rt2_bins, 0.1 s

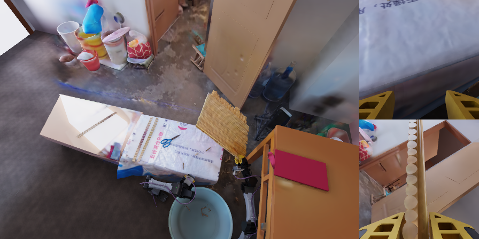R 487 -68 520, 52 76 38, 14 -52 84, 17. L 201 178 329, 84 2 -54, -2 -100 -6, 45. Camera -134 70 1772, 45 28 -85, 52 -85 0

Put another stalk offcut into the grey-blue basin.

0 128 128 128 128 128 128 255 131 134 130 126 127 135 128
